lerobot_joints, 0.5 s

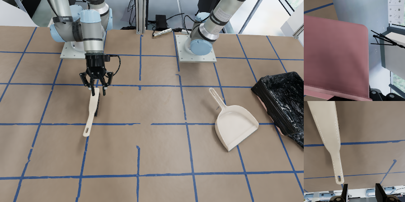R joints 99 -89 144 -191 -93 -172, 474 -181 166, 71 5 -70, 0 100 7, 45. L joints -15 -104 -67 -65 73 -92, 383 1011 490, 39 45 -80, 21 81 55, 4. Camera 874 2 792, -50 7 -86, 3 100 6
{"right_j1.pos": 98.6, "right_j2.pos": -89.2, "right_j3.pos": 143.6, "right_j4.pos": -190.8, "right_j5.pos": -93.1, "right_j6.pos": -171.9, "right_grip.pos": 51, "left_j1.pos": -14.6, "left_j2.pos": -103.8, "left_j3.pos": -67.0, "left_j4.pos": -64.9, "left_j5.pos": 73.4, "left_j6.pos": -91.6, "left_grip.pos": 5}

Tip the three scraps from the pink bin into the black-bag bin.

{"right_j1.pos": 98.6, "right_j2.pos": -89.2, "right_j3.pos": 143.6, "right_j4.pos": -190.8, "right_j5.pos": -93.1, "right_j6.pos": -171.9, "right_grip.pos": 51, "left_j1.pos": -26.2, "left_j2.pos": -97.9, "left_j3.pos": -81.1, "left_j4.pos": -38.9, "left_j5.pos": 87.3, "left_j6.pos": -79.9, "left_grip.pos": 0}
